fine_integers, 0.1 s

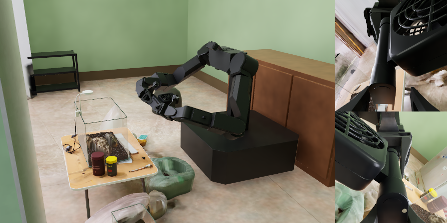R 467 -8 209, -9 98 -18, 77 19 61, 21. L 454 74 192, 29 -95 -10, -78 -17 -61, 46. Camera 988 1687 800, -32 -88 -34, -94 34 0
46744,-819,20912,-8023,-18701,-14859,2129,45374,7441,19178,11806,-17051,17801,4586

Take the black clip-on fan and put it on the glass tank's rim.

46740,-819,20896,-8027,-18700,-14857,0,45669,6580,19674,11648,-16984,17915,4524
